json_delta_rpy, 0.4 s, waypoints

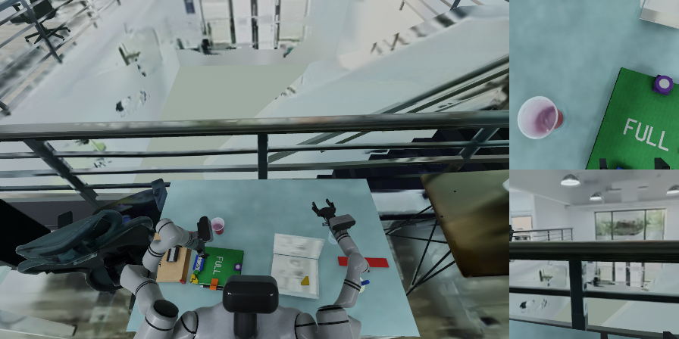R 521 -323 222, 94 25 -23, 26 -97 -2, 64. L 319 209 177, 18 -18 -97, -96 -26 -13, 56. Camera -72 -48 1233, 62 4 -78, 2 -100 -3

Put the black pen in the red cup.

{"left": {"position": {"x": -63.9, "y": -31.9, "z": -28.6}, "rotation": {"roll": 6.1, "pitch": 4.8, "yaw": -10.3}, "grip": 0.67}}
